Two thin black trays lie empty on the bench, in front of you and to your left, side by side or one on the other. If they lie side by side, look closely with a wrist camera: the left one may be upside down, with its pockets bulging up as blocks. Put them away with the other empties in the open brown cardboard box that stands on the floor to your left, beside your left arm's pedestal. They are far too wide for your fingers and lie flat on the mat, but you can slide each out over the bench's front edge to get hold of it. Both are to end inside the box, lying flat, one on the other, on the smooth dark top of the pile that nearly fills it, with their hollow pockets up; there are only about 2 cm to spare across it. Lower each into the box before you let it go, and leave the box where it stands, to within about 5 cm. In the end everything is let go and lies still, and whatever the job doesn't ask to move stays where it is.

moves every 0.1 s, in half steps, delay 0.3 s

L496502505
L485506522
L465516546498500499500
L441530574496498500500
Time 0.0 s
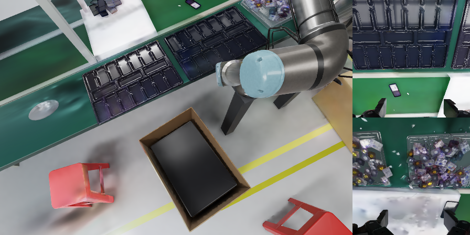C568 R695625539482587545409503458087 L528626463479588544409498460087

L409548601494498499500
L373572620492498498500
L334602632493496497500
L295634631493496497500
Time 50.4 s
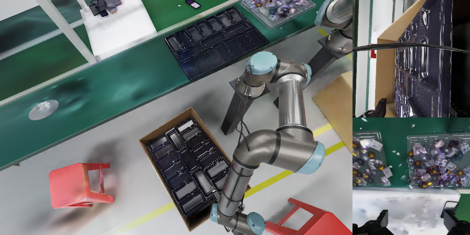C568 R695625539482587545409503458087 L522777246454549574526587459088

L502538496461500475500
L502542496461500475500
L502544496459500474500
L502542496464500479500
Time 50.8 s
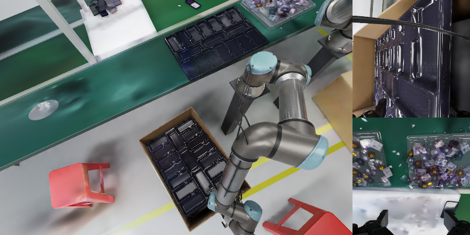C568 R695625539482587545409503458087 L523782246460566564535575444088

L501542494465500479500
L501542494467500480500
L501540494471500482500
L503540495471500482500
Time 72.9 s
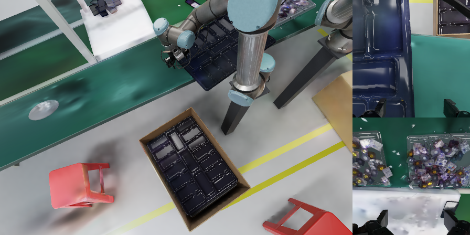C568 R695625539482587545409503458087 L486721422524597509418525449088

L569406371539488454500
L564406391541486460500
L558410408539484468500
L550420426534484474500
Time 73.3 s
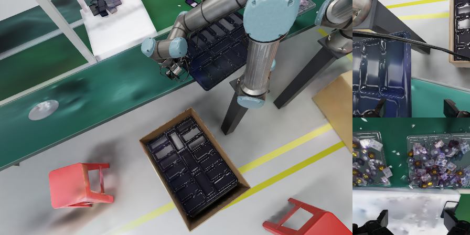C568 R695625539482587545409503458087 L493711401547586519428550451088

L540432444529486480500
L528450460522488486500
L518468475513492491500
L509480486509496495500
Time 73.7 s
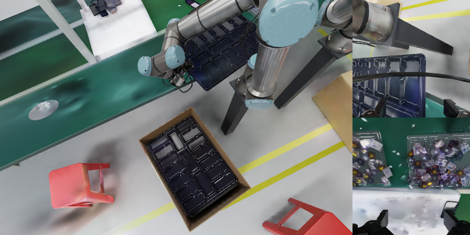C568 R695625539482587545409503458087 L500701389557574535440567457088

L505490494
L502494496
hold
hold
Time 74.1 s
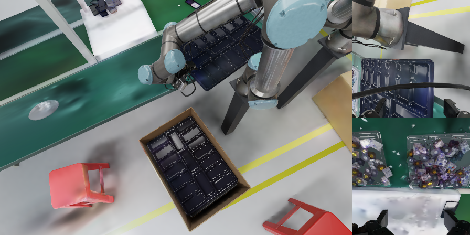C568 R695625539482587545409503458087 L503696385559568542445573460088

hold
hold
hold
hold
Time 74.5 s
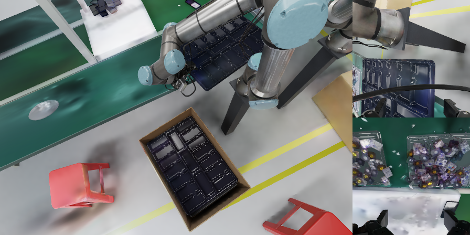C568 R695625539482587545409503458087 L503695385559568543445573460088

L501506503501500498500
L502520505505502489500
L503538508513506477500
L506562511522508462500
L508582515531510448500
L509600518540508439500
L513612519545504433500
L515618520547500432500
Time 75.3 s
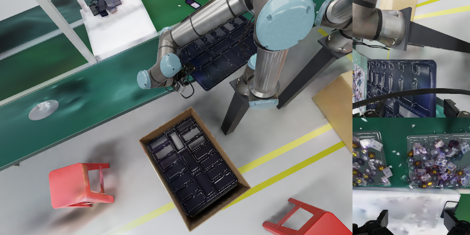C568 R695625539482587545409503458087 L504699386565561545450579465088

L517620521548494434500
L517612519544490439500
L517598517537488449500
L514576513528490460500
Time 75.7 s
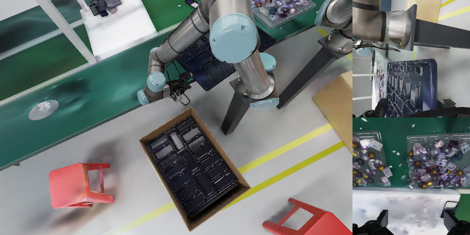C568 R695625539482587545409503458087 L505712388579533551473594481088

L509552509519492474500
L506532505509496485500
L504516502506498492500
L502508501
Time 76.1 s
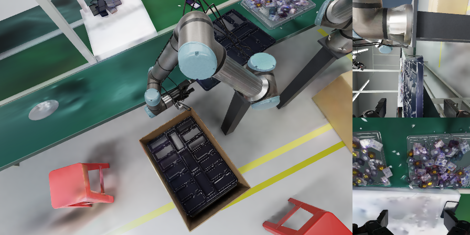C568 R695625539482587545409503458087 L506723390581506558495600497088

L502504501
hold
hold
hold
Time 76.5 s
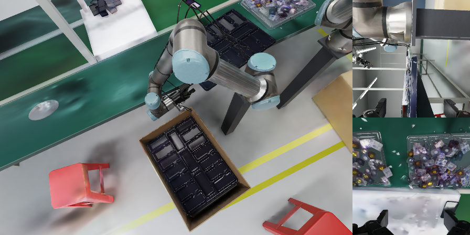C568 R695625539482587545409503458087 L507726390581500559499600500088

hold
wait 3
L508500506500500500476
L516500512500500500476
L520500514500500500476
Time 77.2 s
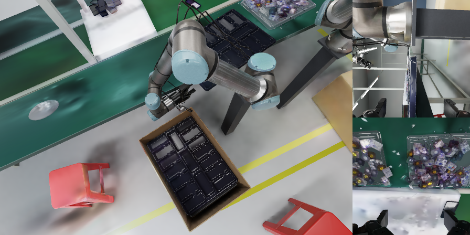C568 R695625539482587545409503458087 L507726390581500559500600500088

L523498517
L525498518499500502491
L523498517
L523498517
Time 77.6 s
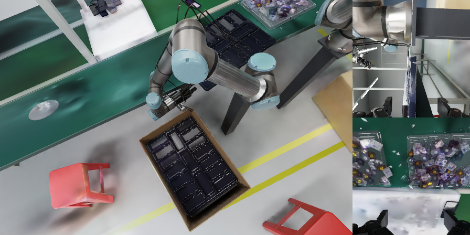C568 R695625539482587545409503458087 L509727391581499559500600500068

L522498515
L520498514
L516498512
L515498511
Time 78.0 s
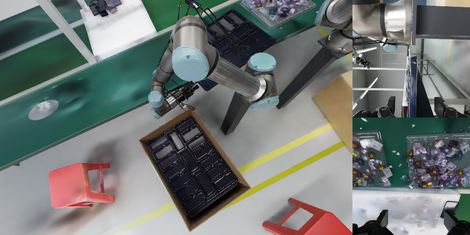C568 R695625539482587545409503458087 L511727394581500559500600500064

L513498510
L512498508
L510498507
L510498507
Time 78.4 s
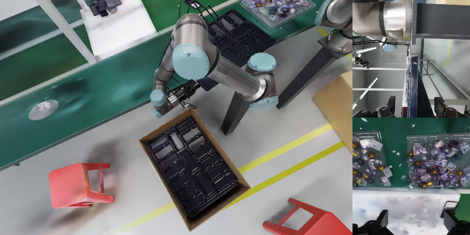C568 R695625539482587545409503458087 L514726395581500559500600500064

L508498506
L508500506
L508500506
L506500505
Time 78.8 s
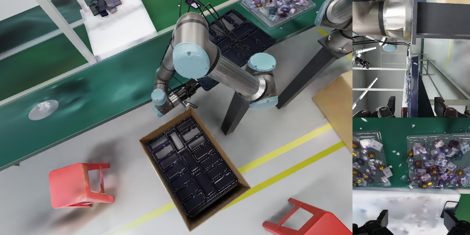C568 R695625539482587545409503458087 L515726396581500559500600500064

L506498505
L506498505
L506498505
L506498505
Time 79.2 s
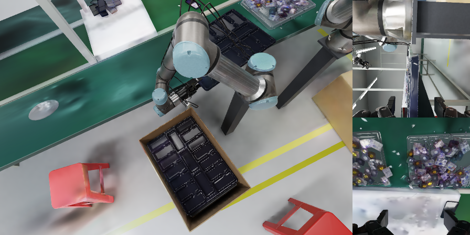C568 R695625539482587545409503458087 L516727397581500559500600500064

L506498505
L506498505
L506498505
L506498505
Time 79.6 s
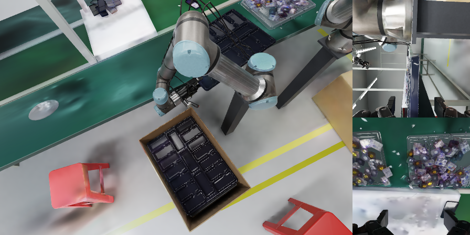C568 R695625539482587545409503458087 L517727397581500559500600500064

L505498504
hold
hold
hold
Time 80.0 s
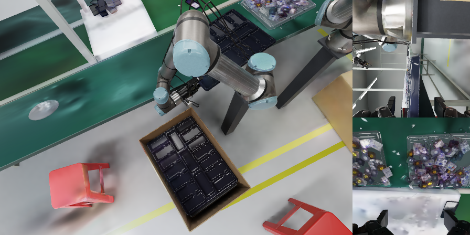C568 R695625539482587545409503458087 L518727398581500559500600500064

L500500500500500500460
L498500499500500500460
L498500499500500500460
hold
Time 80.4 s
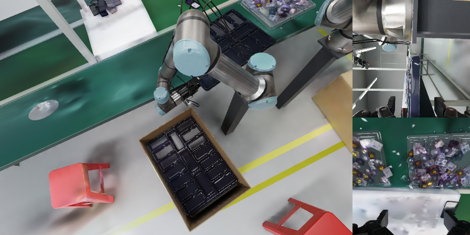C568 R695625539482587545409503458087 L518726398581500559500600500064

L498500499500500500460
L498500499500500500468
L500500500500500500477
L500500500500500500477
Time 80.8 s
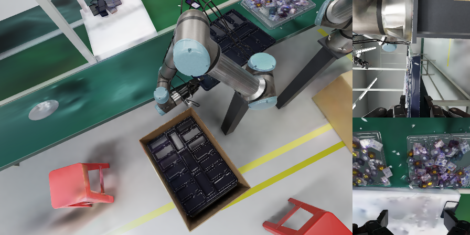C568 R695625539482587545409503458087 L518726398581500559500600500028

L500500500500500500486
L500500500500500500486
L500500500500500500486
hold
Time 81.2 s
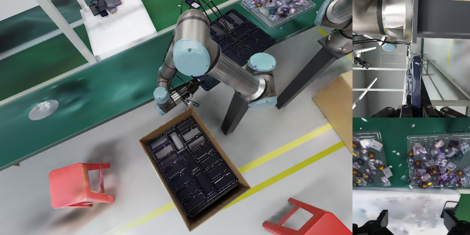C568 R695625539482587545409503458087 L518726398581500559500600500014

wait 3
L500488500
L500476500
L500464500
L503464499
L501460498
L499458497
L497454496
L495452496
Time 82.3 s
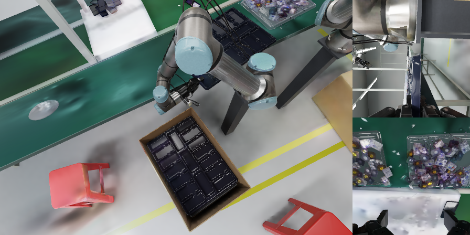C568 R695625539482587545409503458087 L517723398581500559500600500014

L495450496
L495460496
L497472496
L498484499
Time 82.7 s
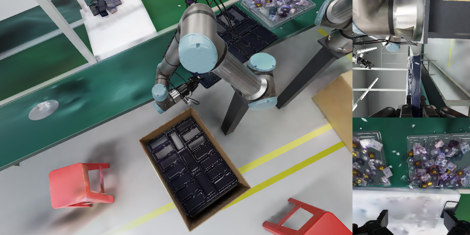C568 R695625539482587545409503458087 L517718398581500559500600500014

L498492499
L500496500
hold
hold
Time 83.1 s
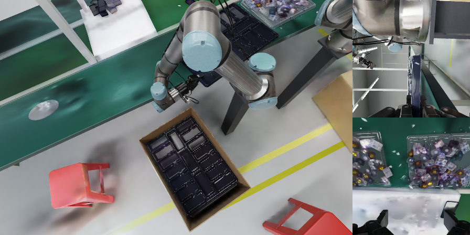C568 R695625539482587545409503458087 L517714397581500559500600500014

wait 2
L495500496500498500490
L482502483500492500490
L459502461500482500490
L433504431500472500490
L410504394500458500490
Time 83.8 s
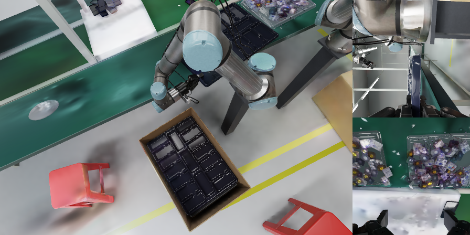C568 R695625539482587545409503458087 L517714397581500559500600500014

L393506355500448500490
L386506310500436500490
L390506268498428499490
L418504307498442499490
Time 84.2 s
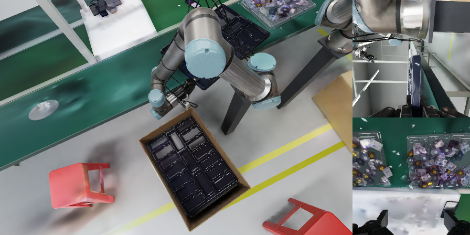C568 R695625539482587545409503458087 L510714390574500567499600500014

L435504275498436499490
L459504242500430500490
L475504289500444500490
L498502250500436500490
